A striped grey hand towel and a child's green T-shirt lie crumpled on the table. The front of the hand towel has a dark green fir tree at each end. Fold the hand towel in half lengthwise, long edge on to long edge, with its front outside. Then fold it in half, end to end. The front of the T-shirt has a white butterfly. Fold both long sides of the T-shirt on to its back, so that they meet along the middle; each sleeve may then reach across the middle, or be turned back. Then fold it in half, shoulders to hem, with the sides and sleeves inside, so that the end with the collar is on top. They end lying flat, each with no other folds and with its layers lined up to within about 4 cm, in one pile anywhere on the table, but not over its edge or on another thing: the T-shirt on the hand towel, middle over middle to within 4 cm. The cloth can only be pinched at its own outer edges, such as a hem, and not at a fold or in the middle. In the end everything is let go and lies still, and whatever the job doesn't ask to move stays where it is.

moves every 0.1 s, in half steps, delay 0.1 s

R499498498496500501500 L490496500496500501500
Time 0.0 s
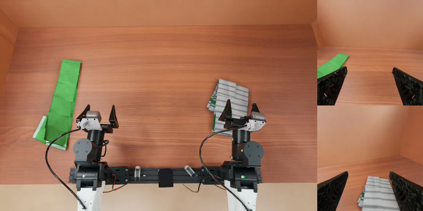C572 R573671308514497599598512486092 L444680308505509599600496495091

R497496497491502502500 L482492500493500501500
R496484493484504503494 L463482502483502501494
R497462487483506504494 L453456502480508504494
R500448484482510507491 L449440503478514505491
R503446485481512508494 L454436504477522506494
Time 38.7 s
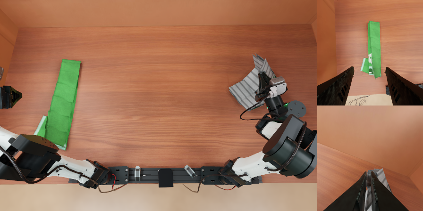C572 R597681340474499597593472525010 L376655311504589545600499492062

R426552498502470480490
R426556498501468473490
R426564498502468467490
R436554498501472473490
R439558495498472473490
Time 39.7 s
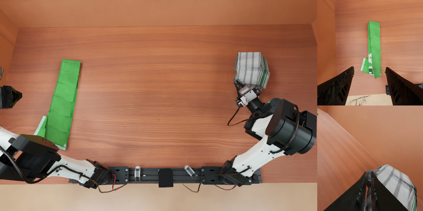C572 R581701340453511588572447545010 L376655311504589545600499492062

R463522499503482485491
R466518500503482485491
R469512500504484486491
R473506502505486488491
R473508502505486488491
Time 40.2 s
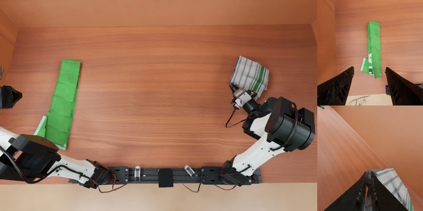C572 R578705339450515586566442548010 L376655311504589545600499492062

R473510502504486489491
R473510502504486489491
R477504503504488492491
R480500504505488493491
R483498504505490496491
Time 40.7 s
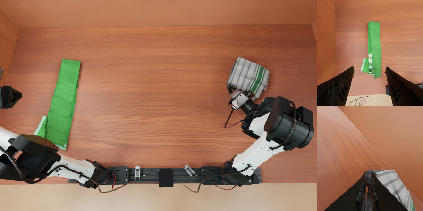C572 R576707339449517584561439550010 L376655311504589545600499492062

R484496506503490497491
R484494506504490499491
R484492506504490499491
R487492506504492499491
R493492504504494499491
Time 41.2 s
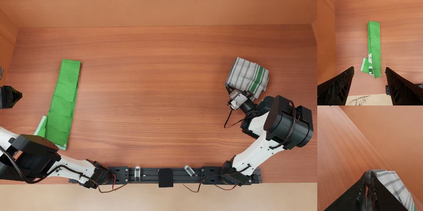C572 R574707339447517583560438551009 L376655311504589545600499492062

R496496501
R498496501
hold
hold
hold
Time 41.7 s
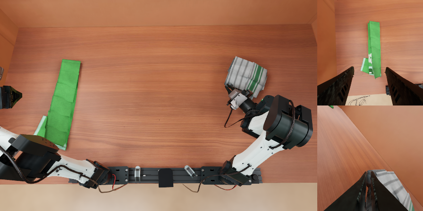C572 R574707340445516582559438551009 L376655311504589545600499492062

hold
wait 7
R503498497500500500514
R503494495500500500514
R508476488500500500529
R513458481500500500519
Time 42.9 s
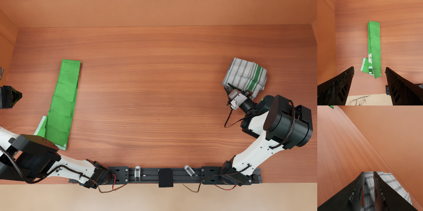C572 R573708339444517581559439553031 L376655311504589545600499492062

R518428480504504499510
R522416479504510499500
R519432482499518506500
R517450483495526512500
R524482488488538523500
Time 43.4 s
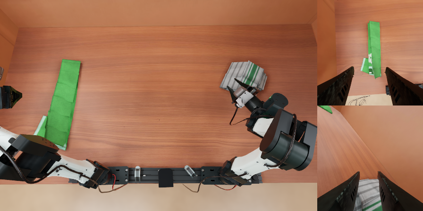C572 R575694337447514584561438549040 L376655311504589545600499492062

R531496493484548528500
R533508496480552532500
R532508497481554534500
R536502499484556531500
R537504498484558531500
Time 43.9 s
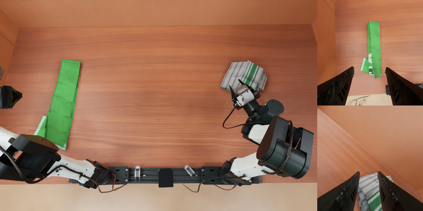C572 R578694337467515593580452536040 L376655311504589545600499492062

R542502497484558531500
R542504494487558531500
R543506493487560531500
R542510491487560531500
R545506489486560530500
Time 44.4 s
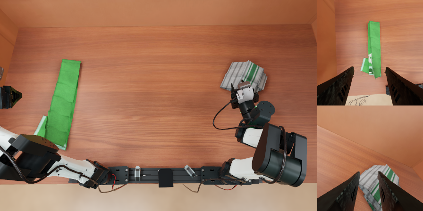C572 R581695338492521597594469515040 L376655311504589545600499492062

R547506488487562529500
R548502486490562529500
R548498489492562528500
R551494489493562526500
R550482495499562524500
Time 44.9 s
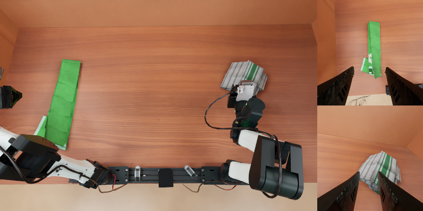C572 R584700336516536592598486489040 L376655311504589545600499492062

R546474499506548516500
R539472497508534509500
R530476496508524504500
R520478496507516502500
R517478499507512499500
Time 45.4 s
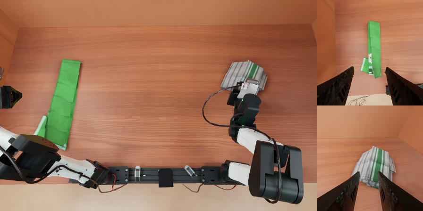C572 R588699336529538588596492472040 L376655311504589545600499492062

R514478499507510499500
R510482500504508499500
R507488499
R503494500
hold
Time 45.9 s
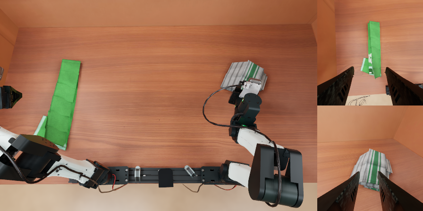C572 R590696336533535587594492467040 L376655311504589545600499492062

hold
R504502499496512508500
R510504500494526515500
R518500500494538521500
R526496500496544524500
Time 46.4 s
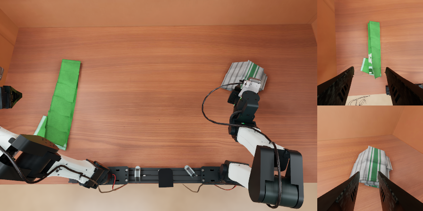C572 R590698336538544582592495460040 L376655311504589545600499492062

R529492497499548524500
R529492497501550523500
R527494496499552524500
R527500496499552524500
R526506497498552525500
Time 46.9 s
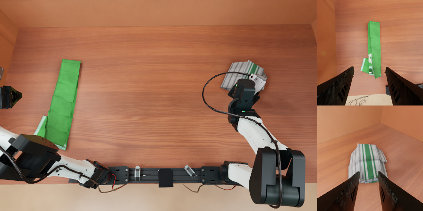C572 R594697335552555565576504435040 L376655311504589545600499492062

R526512497496550524500
R524510498496550524500
R523510499496550524500
R521512501498550523500
R521512501499552524500
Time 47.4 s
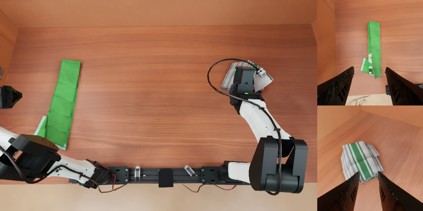C572 R597698334559569543553507415040 L376655311504589545600499492062

R524516498498552523500
R524516501498552523500
R527518498496552524500
R529518497496552524500
R526520500496552524500
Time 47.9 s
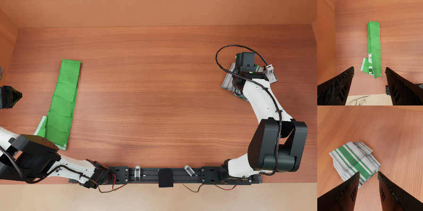C572 R600697334558579519524506403040 L376655311504589545600499492062

R521524501496550527500
R518528500494550528500
R517530499494550528500
R514530499496546527500
R513530497495542525500
